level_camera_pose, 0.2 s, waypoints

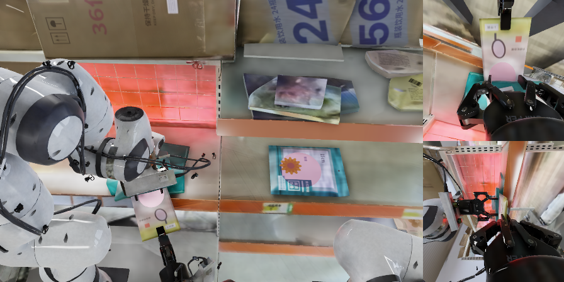R -145 1064 527, -34 0 94, 0 100 0, 8. L -190 1052 646, 2 100 -5, -94 0 -33, 74. Camera 1086, 0 78 63, 100 0 0
R464766382466500594500600500008 L452763411502600495406500467074

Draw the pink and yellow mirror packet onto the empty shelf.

R470766365466500594500600500000 L452764412502600495406500467074
